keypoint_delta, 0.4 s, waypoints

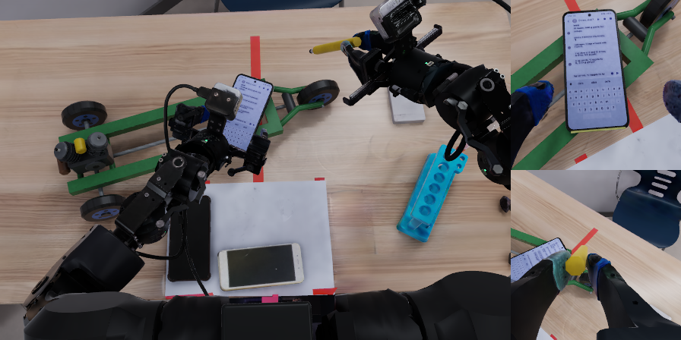R 120 593 393, -57 45 68, 76 0 65, 13. L -49 761 349, 33 64 69, 91 -1 -42, 92. Camera 890, -2 94 33, 100 2 0

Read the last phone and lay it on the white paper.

R500500500510500508490500491 L505497514494500512479499500
